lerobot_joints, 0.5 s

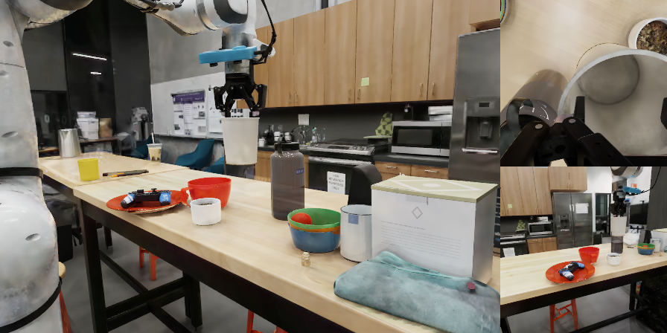R joints -22 -2 18 -94 1 91 -10, 544 -22 261, -4 1 -100, -12 99 2, 65. Camera -180 -481 282, 85 51 -15, 51 -86 -4
{"j1.pos": -21.6, "j2.pos": -2.2, "j3.pos": 18.5, "j4.pos": -94.3, "j5.pos": 1.3, "j6.pos": 90.9, "j7.pos": -10.0, "grip.pos": 74}

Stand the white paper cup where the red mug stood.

{"j1.pos": -22.1, "j2.pos": -9.3, "j3.pos": 17.4, "j4.pos": -113.8, "j5.pos": 3.1, "j6.pos": 105.4, "j7.pos": -6.9, "grip.pos": 74}
